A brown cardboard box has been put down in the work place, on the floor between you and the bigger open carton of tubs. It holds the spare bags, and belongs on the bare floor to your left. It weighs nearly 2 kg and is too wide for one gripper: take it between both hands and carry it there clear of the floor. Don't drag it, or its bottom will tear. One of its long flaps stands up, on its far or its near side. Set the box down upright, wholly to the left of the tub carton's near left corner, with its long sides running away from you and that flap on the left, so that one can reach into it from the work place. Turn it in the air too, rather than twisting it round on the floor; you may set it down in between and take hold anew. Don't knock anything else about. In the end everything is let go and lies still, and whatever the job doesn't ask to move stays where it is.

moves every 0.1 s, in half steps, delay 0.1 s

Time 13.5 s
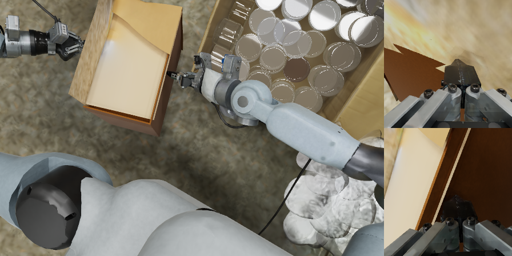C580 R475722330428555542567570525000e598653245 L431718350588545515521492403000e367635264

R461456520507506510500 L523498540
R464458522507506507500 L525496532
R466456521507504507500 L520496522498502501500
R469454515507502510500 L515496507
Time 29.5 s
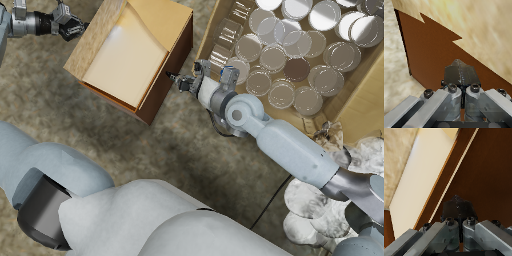C580 R475728332430549552566571523000e593674232 L425732369586548515522490403000e379649284

R507510495e499508491 L496500501e499490506
R507512495 L494502499
R507514495 L497500502
R508514497 L497500502
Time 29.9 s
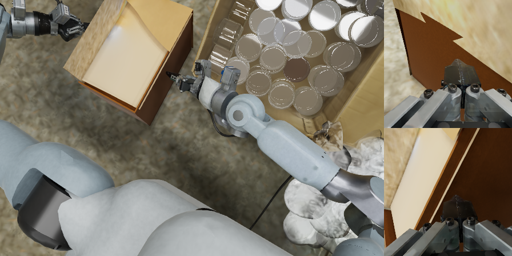C580 R475727332430548552566571524000e593674231 L425732369587548515523490403000e379648285

R505510497
R503508498
R502504499
hold
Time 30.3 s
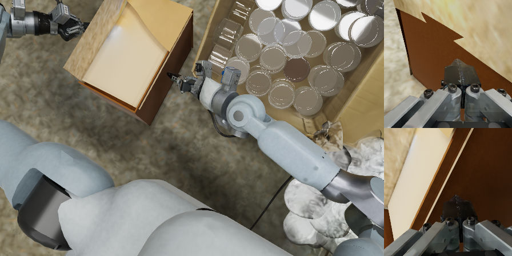C580 R476729332430549552567571523000e593674231 L425732369586548515523490403000e379648285

hold
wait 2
R520484486500500500540 L479484505500496500540
R539468475500500500540 L458468510500492500540
R551444469500500500540 L439450506500488500540
